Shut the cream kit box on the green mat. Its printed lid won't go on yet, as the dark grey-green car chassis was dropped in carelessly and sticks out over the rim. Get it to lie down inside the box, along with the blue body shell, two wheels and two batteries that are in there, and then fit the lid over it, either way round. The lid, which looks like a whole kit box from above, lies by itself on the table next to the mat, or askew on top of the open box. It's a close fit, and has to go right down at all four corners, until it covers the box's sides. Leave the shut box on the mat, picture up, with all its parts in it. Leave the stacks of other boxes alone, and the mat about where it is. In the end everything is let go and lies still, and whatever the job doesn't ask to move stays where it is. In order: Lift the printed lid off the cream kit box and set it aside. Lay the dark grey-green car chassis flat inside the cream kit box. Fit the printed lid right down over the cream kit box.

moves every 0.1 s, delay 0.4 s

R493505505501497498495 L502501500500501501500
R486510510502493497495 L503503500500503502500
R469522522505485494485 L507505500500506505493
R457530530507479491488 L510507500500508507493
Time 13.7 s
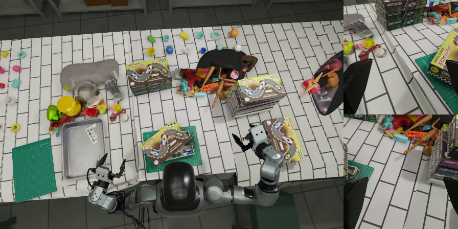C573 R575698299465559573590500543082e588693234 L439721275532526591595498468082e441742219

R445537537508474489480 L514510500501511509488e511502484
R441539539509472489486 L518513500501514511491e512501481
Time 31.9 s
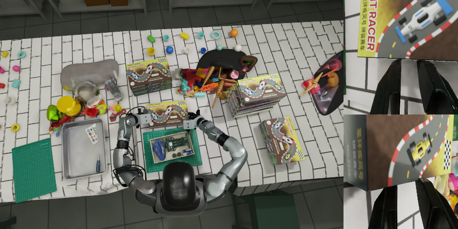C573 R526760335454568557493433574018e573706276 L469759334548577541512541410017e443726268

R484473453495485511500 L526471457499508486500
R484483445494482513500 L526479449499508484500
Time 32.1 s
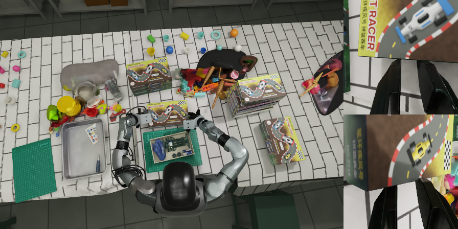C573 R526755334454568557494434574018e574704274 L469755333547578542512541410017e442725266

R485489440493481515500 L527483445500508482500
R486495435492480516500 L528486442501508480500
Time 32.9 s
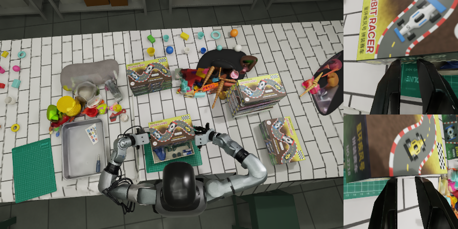C573 R532745306433562541492440579018e587696253 L476748299570563533519527406017e430725239

R488496481496492507500 L505494490502504496500
R488497486497494505500 L505497494501503498500
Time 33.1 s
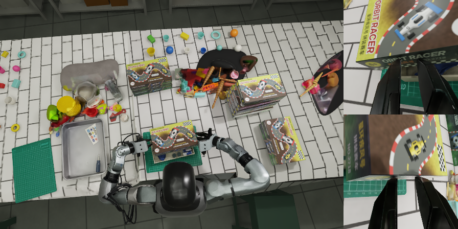C573 R533746299427559534490441580018e588696249 L477745291577555533520528406017e431728232

R488497486497494505500 L506499494500503498500
R488497487497494505500 L506500495499503498500
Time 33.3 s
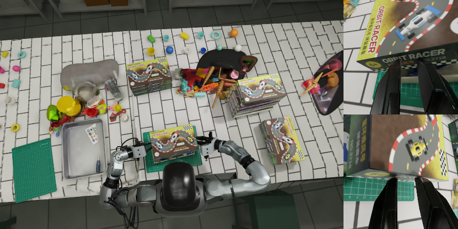C573 R533745295423556530488441580018e588696248 L477742288579551534520530407017e431730228

R488498487497494505500 L505501495499503498500
R487498487497494505500 L505501495499502498500
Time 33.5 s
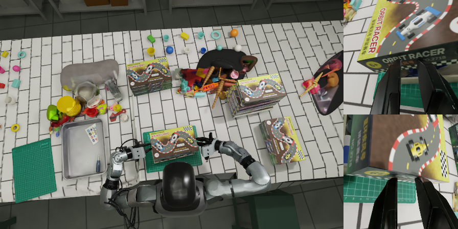C573 R533745295423556529488441580018e588695248 L477742288579551534520531407017e432730228

R487497487497494505500 L505501495499502498500
R488497487497495505500 L505501495498502498500
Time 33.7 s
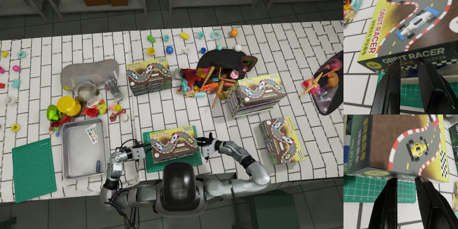C573 R533745295423556529488441580018e588695248 L477741288579551534519532407017e432730228

R488497487497495505500 L505501495498502498500
R487497487497494505500 L505501495498502498500
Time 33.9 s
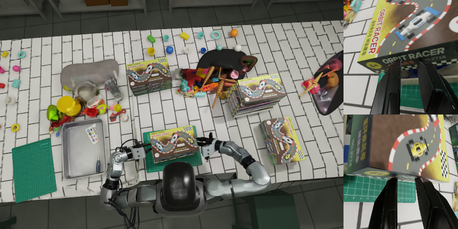C573 R533745295423556529488441580018e588695248 L477741288579551534519532407017e432730228

R486499486497494505500 L504503494499502497500
R486501486497494505500 L503506493499502497500
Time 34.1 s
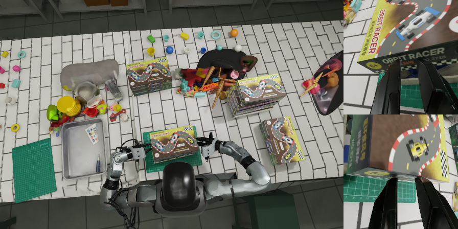C573 R533745295423556529488441580018e588695248 L477741288579551534519532407017e432730228

R486504486497494505500 L503509492499502497500
R486507485497494504500 L502512493
R486508486497494504500 L502512494
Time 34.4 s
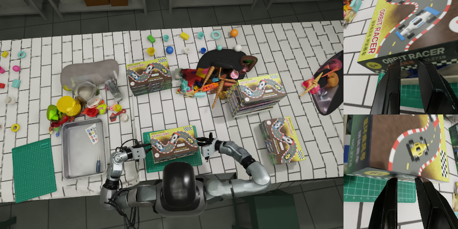C573 R533745295423556529488441580018e588695248 L477742288579551534519532407017e432730228

R486508486497495505500 L502512494
R483505485496495505500 L499509494
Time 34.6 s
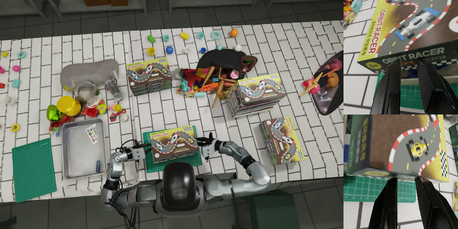C573 R533746295423556529487441580018e588696248 L477742288580549534520532407017e432731227

R481501484496495505500 L497506493
R480499484497495503500 L496507492499501497500
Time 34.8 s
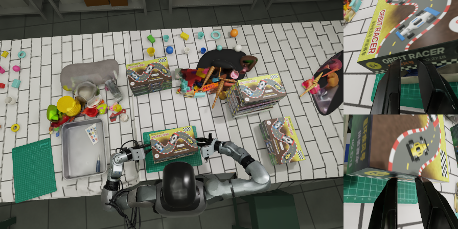C573 R533747295423557529487441579018e588696249 L477744288580549534520532407017e433732226

R481498484498495501500 L497509492500501495500
R483498484498494500500 L500512492501501493500
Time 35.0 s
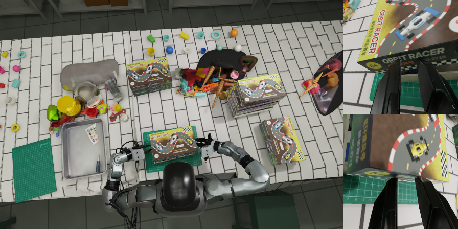C573 R532749295423557529487441580018e588697250 L476745287580549534520532407017e433732226

R485498483498494499500 L502513492501502493500
R487498479498493501500 L505510488500502495500
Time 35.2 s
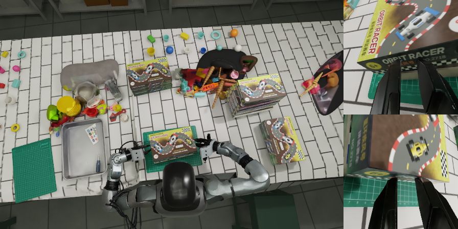C573 R531749294423557529487442580018e588697250 L475746287580549534520532407017e434733225

R489498476497494503500 L507506486499502497500
R489501476500494505500 L507506486501502499500
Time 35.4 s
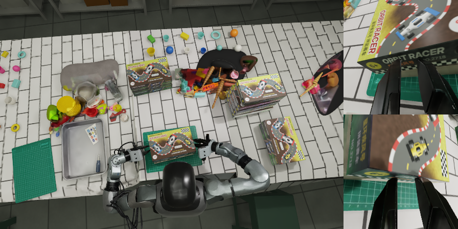C573 R530750294425559530485441580018e588697250 L474748287581546536522532408017e435735223

R489505478502494506500 L507505489505502500500
R489509479504494506500 L506508490507503501500
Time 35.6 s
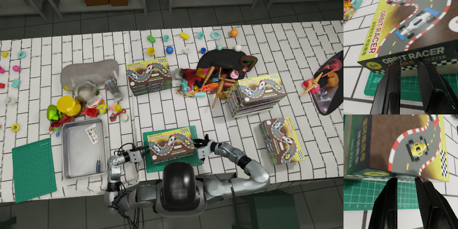C573 R530749293427561530483441579018e588696249 L474749286583543536523532408017e436736222

R489511479504493507500 L506510491508503502500
R489510481502494506500 L506510492506503501500
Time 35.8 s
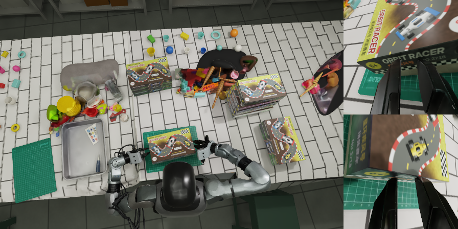C573 R530749292427561531483440578018e588696248 L474750284583543536523532408017e437737220

R489508482499494505500 L505510493503502500500
R489504483497495504500 L505507493
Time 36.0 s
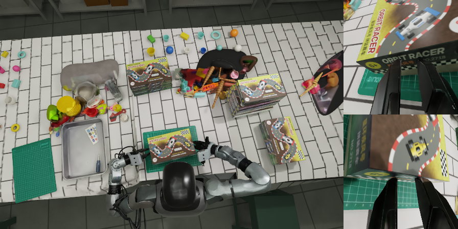C573 R530751291426558535484434574018e589696248 L474751283582542539523538410017e438738219

R489503483496495504500 L505505493
R489502483495495504500 L506503494498502498500
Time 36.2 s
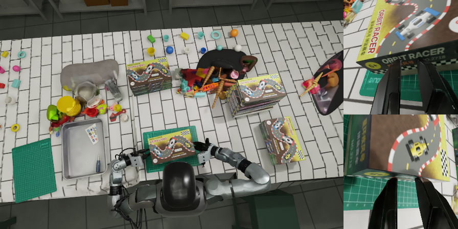C573 R530753291425556536484432571018e589697248 L474752283582541540522542412017e439739218

R489502483494495505500 L506503494498502498500
R489501483494495505500 L505503494498502498500
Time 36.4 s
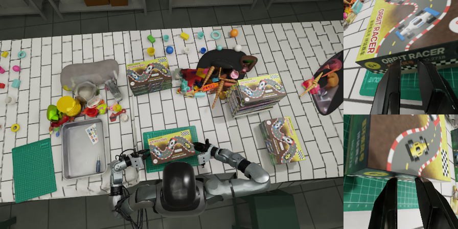C573 R530753291425555537484431570018e589697248 L474753283582541540521544413017e440740217

R489501483494495505500 L505503494498502498500
R489501483495495504500 L505503494498502498500
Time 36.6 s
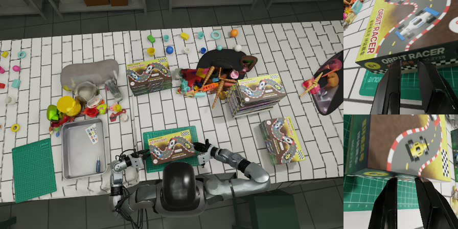C573 R530753291425555537483430570018e589697248 L474753283582541540521544413017e440740217

R488501483495495504500 L505502494498502498500
R488501483494495504500 L505502494498501498500
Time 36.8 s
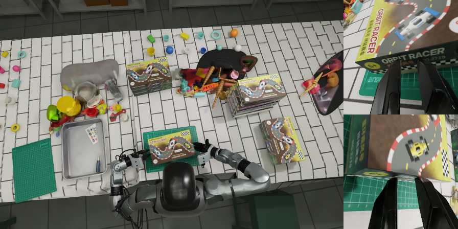C573 R530753291425555537483430570018e589697248 L474753283582541540521544413017e440740217

R488506483493495504500 L505507494497501498500
R488510483491495504500 L506512494495502497500
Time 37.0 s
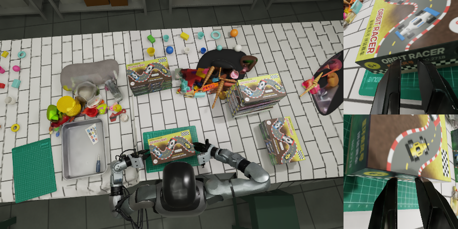C573 R530753291425555537483430570018e589697248 L474754283582541540521544413017e440740217

R489514483491495504500 L506516494494502497500
R490515483490495504500 L506517494494502497500
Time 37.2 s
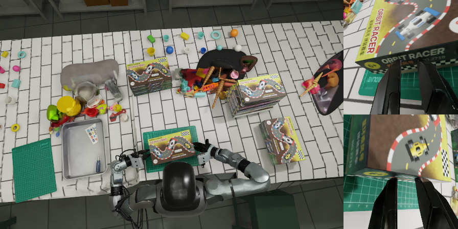C573 R530753291425555537483430570018e589697248 L474754283582541540521544413017e440740217

R490513483492495504500 L506515494496502498500
R490511483493495504500 L505513494497502498500
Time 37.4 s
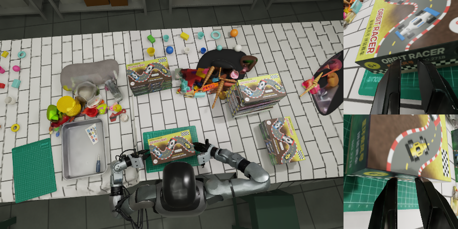C573 R530755291425556536483431571018e589698249 L474755283582542540521543412017e440740218

R489506483494496504500 L505509494498502498500
R489503483495496504500 L505506494498501498500
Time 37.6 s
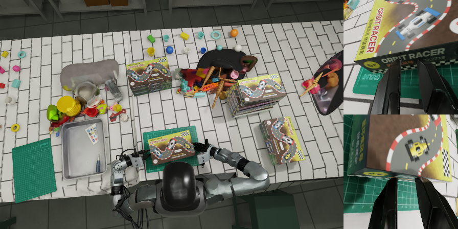C573 R530757291425557535483433572018e589699251 L474757283582542539521540411017e440741218

R489502483495496504500 L505505494497501498500
R489501483495495504500 L505505494497501498500
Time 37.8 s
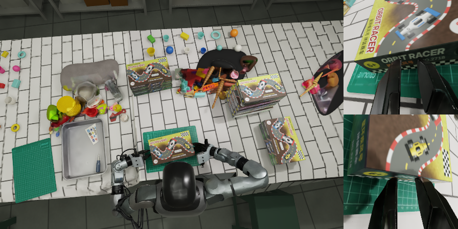C573 R530759291425557534483434573018e589700252 L474759283582543538521540411017e441742218

R489501483494495504500 L505505494497501498500
R489501483494495504500 L505505493497501498500
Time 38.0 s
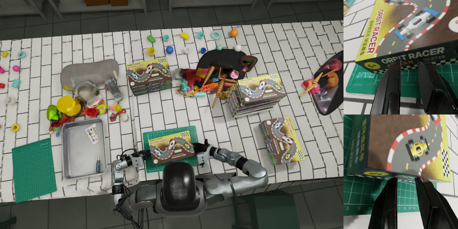C573 R530759291425557534483434573018e589700252 L474759283582542538521540411017e441742219

R489501483494495504500 L505505493497501498500
R489501483494495504500 L505505494497501498500
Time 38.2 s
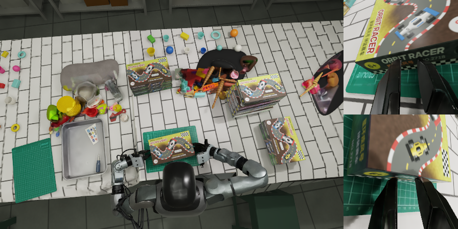C573 R530759291426557535483434573018e589700252 L474759283582542538521540411017e441742219

R491501486495496503500 L502503495498501499500
R493501488496497503500 L499502496499500499500
R498500493498498502500 L493495496
R502500498499499501500 L488489496499500500500
R508494501 L486474495
R515489504499501499500 L486464494
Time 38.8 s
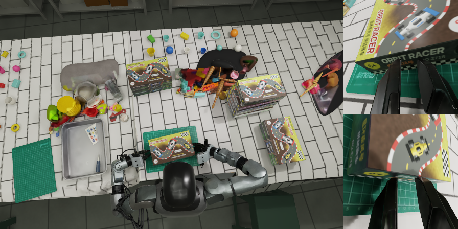C573 R530759291426557534483434573018e589700252 L474759283582542538521541411017e441742219

R515476500 L490464494e486474494
R512466498497501501500 L494470495e489476494
